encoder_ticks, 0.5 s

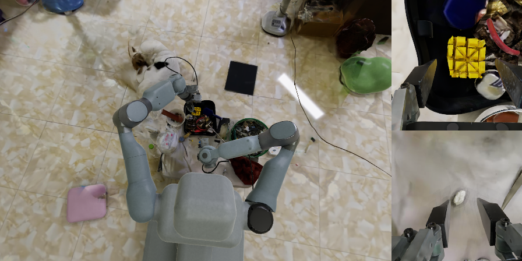R joints -147 -70 88 123 157 5 63, 298 -9 36, 17 4 -99, 24 -97 0, 31. L joints -41 -71 108 -62 -68 14 51, 602 72 85, 1 -34 -94, -100 -4 0, 66. Camera 35 29 1311, 32 2 -95, 9 -100 1
373,1254,3055,3443,3838,2104,2768,31,1583,1244,3273,1348,1276,2210,2633,66

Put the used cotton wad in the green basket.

327,1266,3086,3435,3804,2094,2803,32,1570,1253,3260,1340,1281,2221,2645,66
